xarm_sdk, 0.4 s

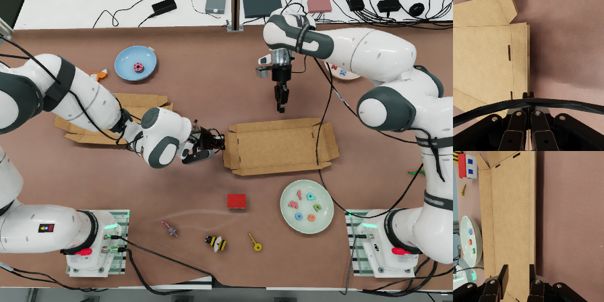R 466 -183 76, -75 -5 -66, 66 4 -75, 30. L 312 60 53, 4 -56 -83, -6 83 -56, 3. Camera -12 26 938, 33 2 -94, -1 -100 -2
right.set_servo_cartesian([466.3, -183.3, 76.2, -131.4, 0.2, 94.0])
right.set_gripper_position(283)
left.set_servo_cartesian([312.1, 59.8, 52.7, -146.1, -0.2, -176.0])
left.set_gripper_position(31)

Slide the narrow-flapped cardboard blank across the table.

right.set_servo_cartesian([467.6, -186.5, 75.2, -131.4, 0.3, 93.8])
right.set_gripper_position(289)
left.set_gripper_position(3)
